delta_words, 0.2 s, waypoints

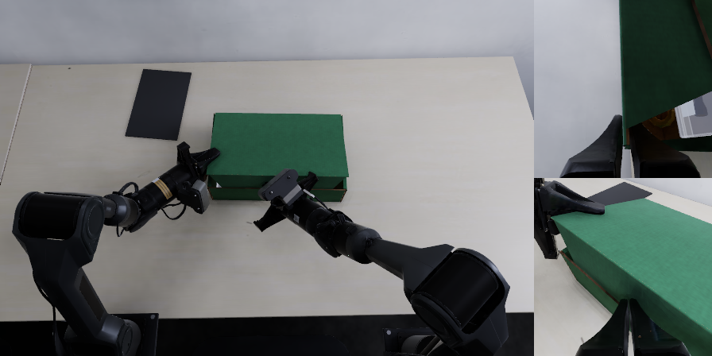R -5 805 315, -55 57 62, 73 -3 68, 0. L -127 793 390, 70 21 68, -1 96 -28, 6. Camera 911, -1 92 39, 100 1 0

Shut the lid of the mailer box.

R right 8 up 28 near 14 tipleft 1 L left 4 down 4 near 6 tipnear 1 cw 1 open 11
